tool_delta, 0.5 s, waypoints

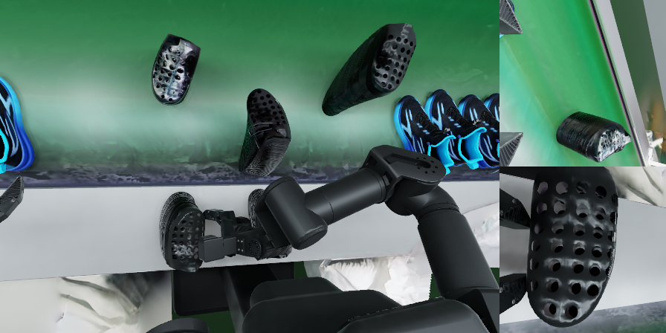R 41 809 -212, -49 87 -9, -2 9 100, 56. L -345 649 -20, 39 57 72, 87 4 -50, 108. Camera 877, 19 98 -7, 98 -19 0

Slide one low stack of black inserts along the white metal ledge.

R554497534505520499499
